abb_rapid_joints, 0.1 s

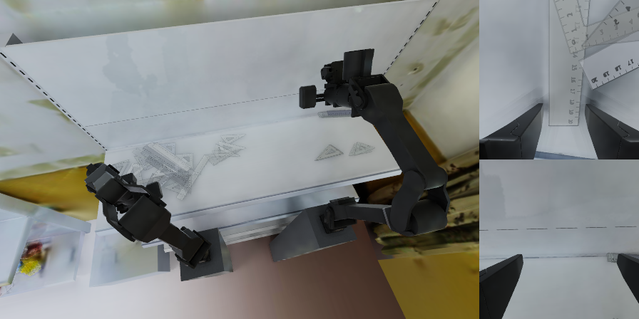R joints 0 71 75 -43 1 1, 362 -239 279, 78 -1 -63, -2 -100 0, 86. L joints 43 98 57 -50 0 33, 202 424 12, -1 -2 -100, 18 -98 1, 37. Camera -85 118 754, 47 -10 -87, -21 -98 0
T_ROB_R: MoveAbsJ [-0.4,71.0,74.8,-42.8,0.5,0.8], vmax, fine, tool0;
T_ROB_R: g_MoveTo 85.6;
T_ROB_L: MoveAbsJ [43.1,98.1,57.0,-50.0,0.4,32.8], vmax, fine, tool0;
T_ROB_L: g_MoveTo 36.5;

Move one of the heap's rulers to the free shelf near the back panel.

T_ROB_L: MoveAbsJ [43.1,98.2,56.5,-49.3,0.2,32.8], vmax, fine, tool0;
T_ROB_L: g_MoveTo 30.8;
